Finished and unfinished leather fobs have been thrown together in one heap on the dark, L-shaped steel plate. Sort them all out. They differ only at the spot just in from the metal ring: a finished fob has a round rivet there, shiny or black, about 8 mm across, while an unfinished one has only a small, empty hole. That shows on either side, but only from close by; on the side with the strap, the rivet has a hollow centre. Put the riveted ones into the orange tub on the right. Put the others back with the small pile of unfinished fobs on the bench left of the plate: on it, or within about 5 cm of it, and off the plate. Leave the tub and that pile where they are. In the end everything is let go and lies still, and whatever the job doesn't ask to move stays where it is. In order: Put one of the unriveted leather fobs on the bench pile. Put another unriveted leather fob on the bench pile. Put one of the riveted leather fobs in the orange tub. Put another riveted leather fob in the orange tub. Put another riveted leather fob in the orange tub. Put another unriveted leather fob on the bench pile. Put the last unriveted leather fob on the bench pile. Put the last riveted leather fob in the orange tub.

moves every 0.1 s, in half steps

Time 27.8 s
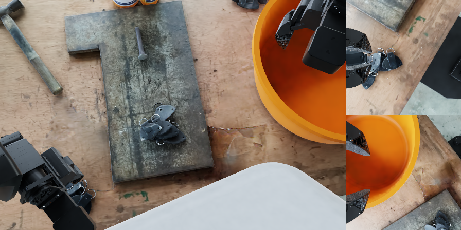C572 R561661329500600500410500543067e623594271 L447697273500600502424501435020e385582238

L483558478
L492548485
L501524496
L501510496e498512498
Le497508494
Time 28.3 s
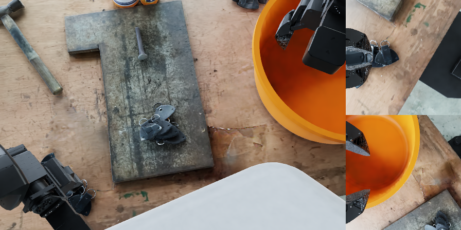C572 R561661329500600500410500543067e623594271 L445704270499600501424500435020e385586239

hold
L500500500500500500514
L500500500500500500514
L500500500500500500512
L500498500500500500505
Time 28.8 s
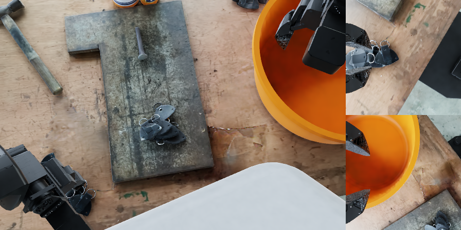C572 R561661329500600500410500543067e623594271 L445704270499600500424500435032e385586239

L503482506
L509466511
L531442538
L549428559
L576452596
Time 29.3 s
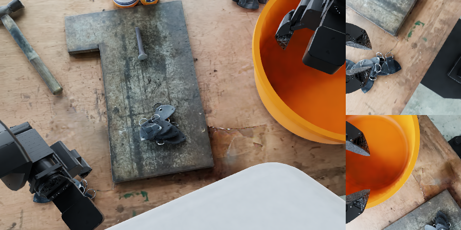C572 R561661329500600500410500543067e623594271 L452694278499600499424499434033e389583244

L590486616
L600508620502504500500
L600512616
L593512607
L584512597
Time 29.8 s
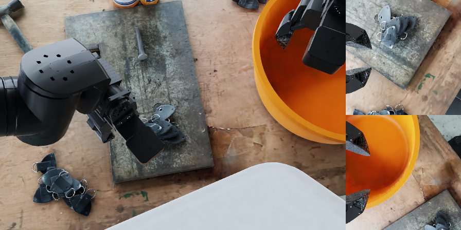C572 R561661329500600500410500543067e623594271 L474695305499600500423499436033e409585267

L562510570
L542506548
L520504519
L507500505
hold
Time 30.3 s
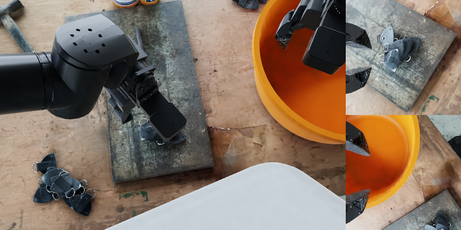C572 R561661329500600500410500543067e623594271 L481696313499600500423500436033e418588272

hold
L505506495503506494500
L507512489507508489500
L507520481512510483500
L507526475512512481500
L503530476505508489500
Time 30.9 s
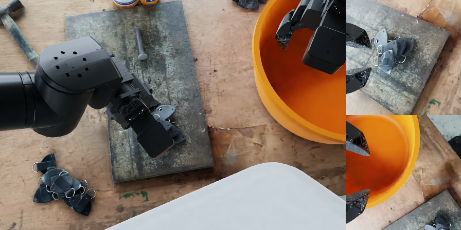C572 R561661329500600500410500543067e623594271 L484700311511599509420514442033e412590269

L502530484
L505526495
L504524499
L502514500500500500491
L500506498500500500491
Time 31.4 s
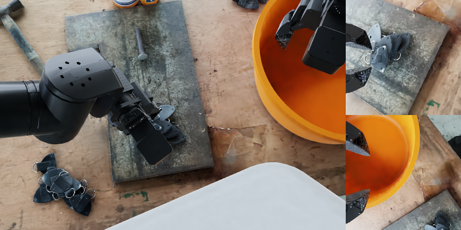C572 R561661329500600500410500543067e623594271 L484705310512599509419515443029e412593269

L500500500500500500469
L500500500500500500473
L500500500500500500481
L500500500500500500481
L500500500500500500481
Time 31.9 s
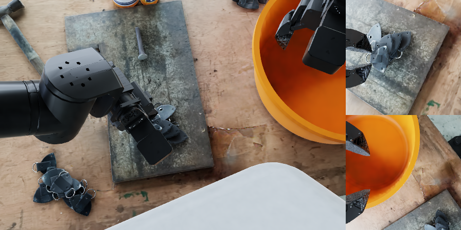C572 R561661329500600500410500543067e623594271 L484705310512599509419515443020e412592269

hold
L500486500
L500472500
L492452503500500502490
L485440506
L458446511495492509490
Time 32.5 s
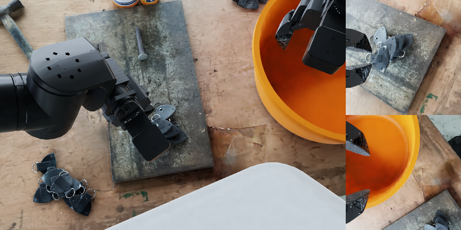C572 R561661329500600500410500543067e623594271 L481696310510599507420512442020e410588268

L434460512488486519490
L441474517490488517490
L460482517495492511490
L481492508497496506490
L494496503
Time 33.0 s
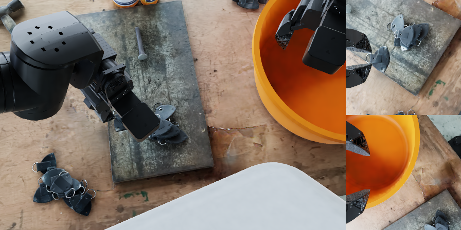C572 R561661329500600500410500543067e623594271 L471692312500600500424500435020e409584267

hold
hold
L490500487
L479500475
R484500498500492500500 L456500446
R468500496500484500500 L439498424
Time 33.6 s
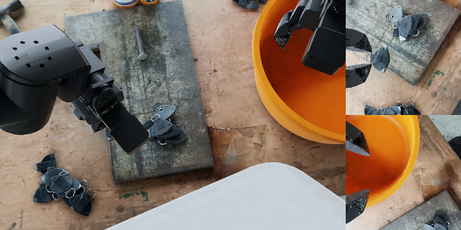C572 R560661328500600500408500540067e621594273 L465692305499600501424500436020e403583261

R433502491500468500487 L424500398
R407504488500456500487 L417500389
R379510483500444500477e425504565 L416508384
R369514483500438500483e408502571 L417514389
R369530481500444498483 L441540422
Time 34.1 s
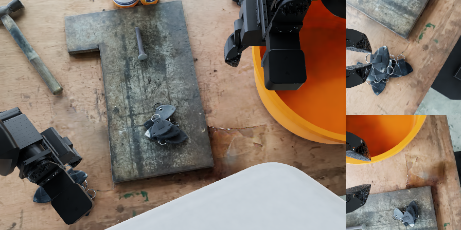C572 R533663325500600500400500496043e605597286 L445694280499600501423500436020e385582240

R373546482500452500490 L465560455
R384568477500462500494 L484556482
R392584476498470500500 L491546489
R399594471498470498500 L498524498
R399596473498470498500 L498508498
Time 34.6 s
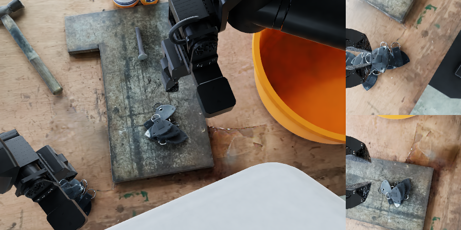C572 R505681320500600501406500465036e580604294 L442704276499600500424500435020e384586238

R409588474498474498500
R418580477498478498500
R443556485498484500500
R463538487498490500500
R486518496
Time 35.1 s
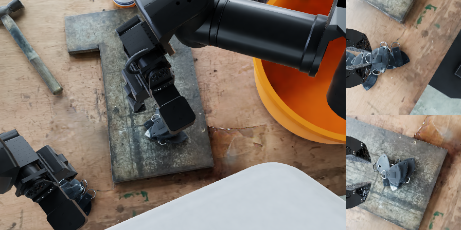C572 R489695317500600500413500451036e561609294 L442704276499600500424500435020e384586238

R495508493
R501504496
R501504496
R501504496
R500504498
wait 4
R503506492503502494500 L500500500500500500514
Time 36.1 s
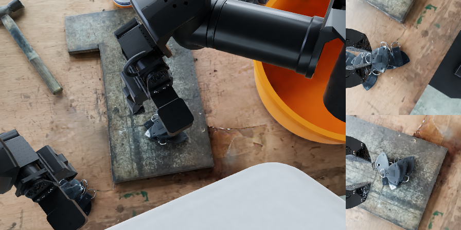C572 R489696317501600500413501451036e560610294 L442704276499600500424500435020e384586238

R506512485505504491500 L500500500500500500514
R506522472506504487500 L500500500500500500512
R508530471508504485500 L500500500500500500505
R505530478505502491500 L500482500
R504526488 L500464500
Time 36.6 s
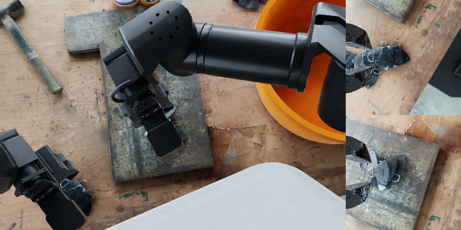C572 R491702312510599506412512454036e558614293 L442702275499600500424499435032e384585236

R502522500 L492432497
R504522501 L483408494
R502512500500500500488 L477426493
R500502500500500500488 L477452493
R500498502500500500467 L485480494
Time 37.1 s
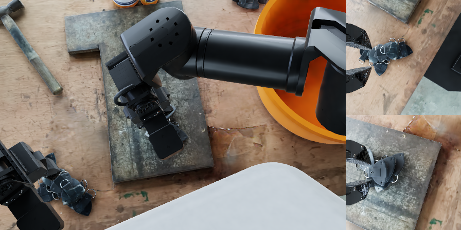C572 R491705312510599505412512454024e558615292 L437687273499600500424499436032e379582223

R500498502500500500473 L496492499
R500498502500500500481
R500498502500500500481
R500498500500500500481
R500498500
R498480502
R498462502
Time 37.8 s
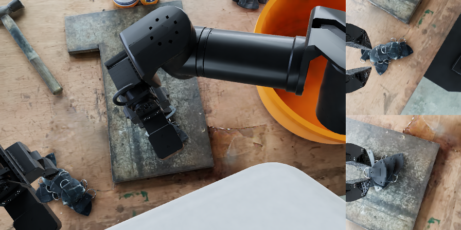C572 R491703311511599505412512454020e560614292 L437686273499600500424500435032e379582221

R509446509500508502490
R519442512499518504490
R551452527501546508490
R574464534500572512490
R592476534498580512490
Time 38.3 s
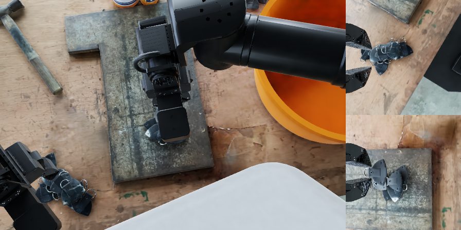C572 R503691318506600502401506491020e576612292 L437686273499600500424500435032e379582221

R585480527498574514490
R560484518499554510490
R541490511497534506490e550490486
R514496502498514504490e521488497
R509498505
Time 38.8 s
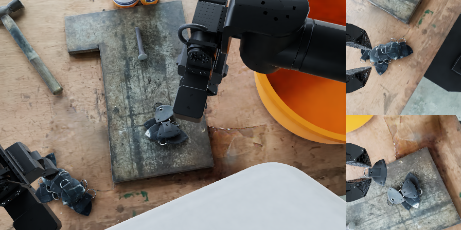C572 R514689321500600499403500526020e592612288 L437686273499600500424500435032e379582221

hold
hold
R508484497
R517468496
R535432496
R549404496
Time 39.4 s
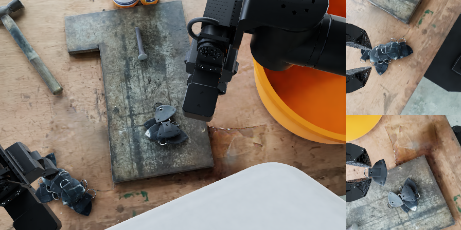C572 R519680319501600498403501526020e597609287 L437686273499600500424500435032e379582221

R576394506
R597398514e582432470
R621430532e584438460
R633458545
R641486552
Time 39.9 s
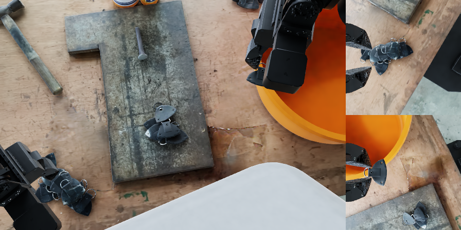C572 R547663325500600499403501524020e615597279 L437686273499600500424500435032e379582221

R640494556
R634518553
R632540553
R604584538
R580620522
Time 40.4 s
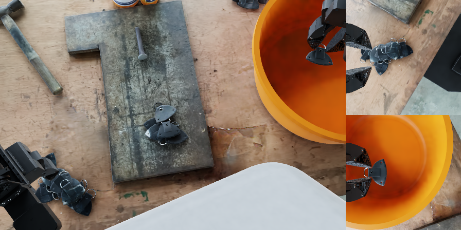C572 R576673338499600501403499526020e621596273 L437686273499600500424500435032e379582221

R546640504
R528640500
R515616494
R513592494e479546503
R506564497e484538500
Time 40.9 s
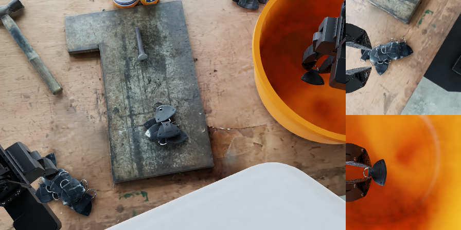C572 R582701339501600500403501526020e616605275 L437686273499600500424500435032e379582221

R499552494
R500526498
R502510496
hold
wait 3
R500502498500500500514
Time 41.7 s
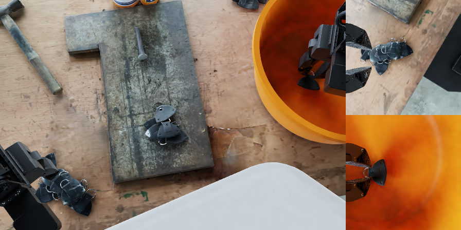C572 R582706338500600500403500526020e614608275 L437686273499600500424500435032e379582221

R500500500500500500514
R500500500500500500512
R500498500500500500505
R498480500
R496462499
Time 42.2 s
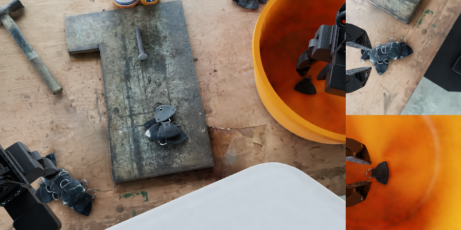C572 R582704337500600499403501526032e615607275 L437686273499600500424500435032e379582221

R489418505502496500500
R485386506502494500500
R475360507504492502500
R467352502504492502500
R434368496504484501500
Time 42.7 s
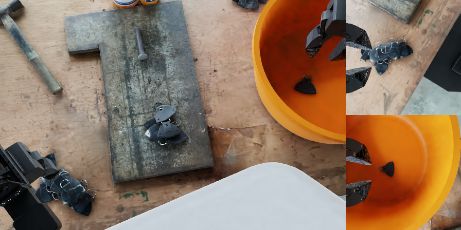C572 R576674336501600499402501520032e618600274 L437686273499600500424500435032e379582221

R402388492504478501500e479484525
R367432481502470502500e458500541
R352464477502468502500
R347492470500468500500
R349502471500468500500
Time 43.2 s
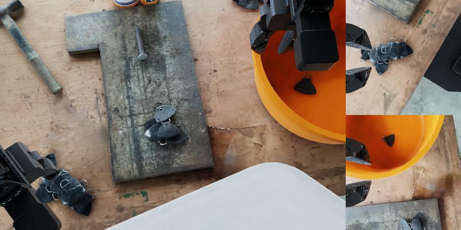C572 R543663331500600500400500495032e606600284 L437686273499600500424500435032e379582221

R354522471500468500500
R356536474500470500500e401506548
R366564477500474500500e398508539
R379578483500476498500
R388592480498476498500
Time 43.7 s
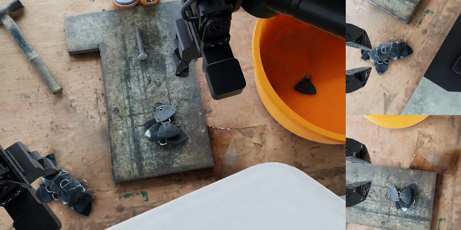C572 R509676326499600501404500471032e581604294 L437686273499600500424500435032e379582221

R386600477498478498500
R396596479498480498500
R404588480498482498500
R433562487500488498500
R457542490500492498500
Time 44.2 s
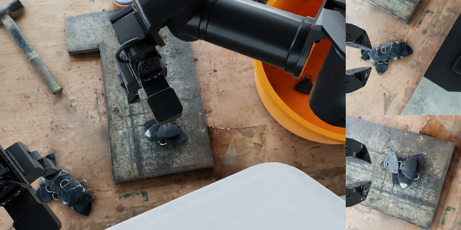C572 R486696322500600500410500457032e555610293 L437686273499600500424500435032e379582221

R484520498
R496508498
hold
hold
R512508498500496500500
R521514497500492500500
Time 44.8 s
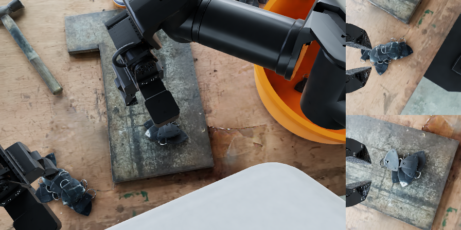C572 R485698321500600500411500454032e553611293 L437686273499600500424500435032e379582221

R535526492498486500500
R542532489498482500500
R533532494500490498500
R517528496
R502526496
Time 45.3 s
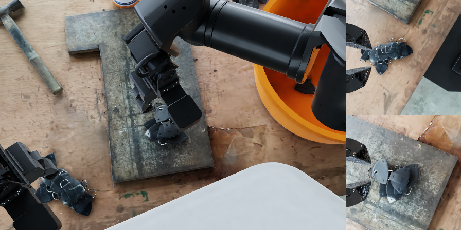C572 R492705320500600500415500447032e557613293 L437686273499600500424500435032e379582221

R500524498
R500514500500498500491
R500504498500498500491
R500498500500500500470
R500498500500500500474
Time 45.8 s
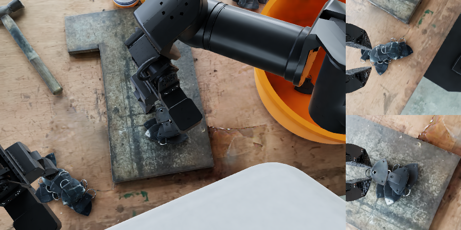C572 R492707320500600500416500446019e556614292 L437686273499600500424500435032e379582221

R500498502500500500482
R500498502500500500482
R500500500500500500482
hold
R500486500
R500472500
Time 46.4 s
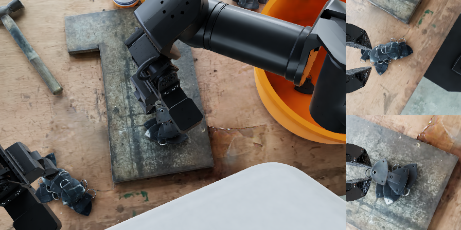C572 R493706319501600499416500446019e557613292 L437686273499600500424500435032e379582221

R504452502502502500490
R507440505502504502490
R524448505500530502490
R539460507500554502490
R563472500500568502490
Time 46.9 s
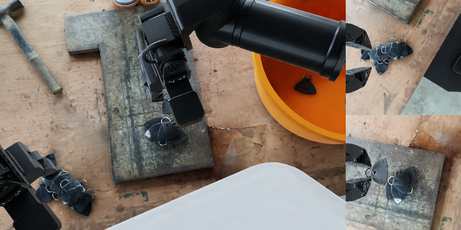C572 R499694322501600501404501472019e571612293 L437686273499600500424500435032e379582221

R571472497500574502490
R565474494498568502490
R555476493498560502490
R537484495500542502490
R525490495500526502490
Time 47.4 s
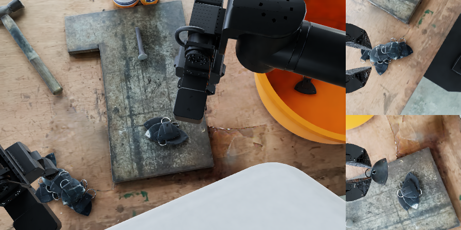C572 R513689322501600500402501521019e590616287 L437686273499600500424500435032e379582221

R508496497500512502490
hold
hold
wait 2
R508484499
R514470498
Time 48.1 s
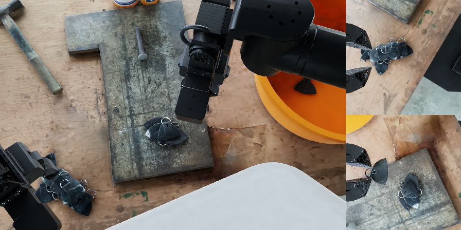C572 R515687321500600500404500526019e594615286 L437686273499600500424500435032e379582221

R531438496
R543410493
R569394509e566430492
R585396517e572420487
R609422544
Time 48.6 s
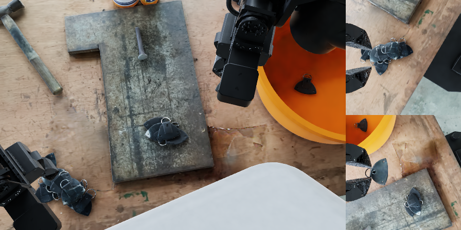C572 R531666321500600499403500526019e606604283 L437686273499600500424500435032e379582221

R618452557
R626478571
R621490576
R623500576
R623500576
